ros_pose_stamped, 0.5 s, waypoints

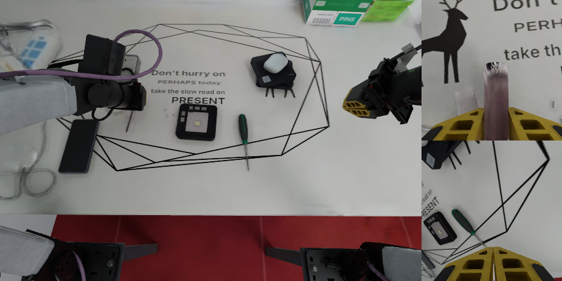R 318 -284 167, 26 38 -89, -52 -72 -46, 0. L 405 217 60, 55 -5 -83, -8 -100 0, 16. Camera 54 2 555, 41 1 -91, 2 -100 0
right_pose: {position: {x: 0.3176, y: -0.2838, z: 0.1668}, orientation: {x: -0.925, y: 0.298, z: -0.065, w: 0.227}}
right_gripper: {position: 0.0000}
left_pose: {position: {x: 0.4047, y: 0.2171, z: 0.0603}, orientation: {x: 0.957, y: -0.038, z: 0.287, w: 0.012}}
left_gripper: {position: 0.0163}

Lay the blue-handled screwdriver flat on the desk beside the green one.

right_pose: {position: {x: 0.3176, y: -0.2838, z: 0.1670}, orientation: {x: -0.925, y: 0.298, z: -0.066, w: 0.227}}
left_pose: {position: {x: 0.4004, y: 0.2201, z: 0.0597}, orientation: {x: 0.964, y: -0.036, z: 0.263, w: 0.005}}
left_gripper: {position: 0.0000}
